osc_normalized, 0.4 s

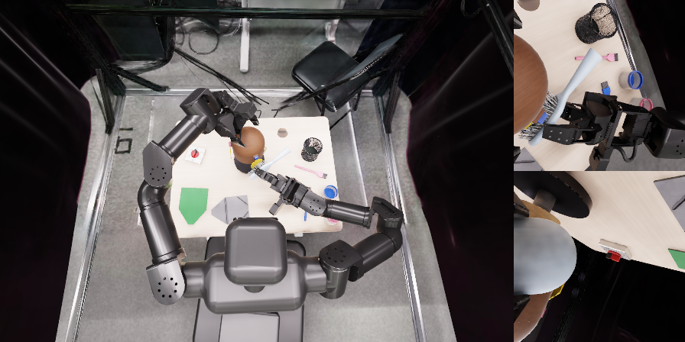R 427 -38 121, 61 77 -19, -19 38 91, 70. L 521 -8 276, -32 -56 -77, -87 50 0, 101. Camera 25 1 1270, 33 -2 -94, -4 -100 1

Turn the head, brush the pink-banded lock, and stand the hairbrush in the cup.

[-0.002, 0.002, -0.128, 0.000, 0.000, 0.000, 0.05, 0.000, 0.000, 0.000, 0.000, 0.000, 0.000, -0.92]
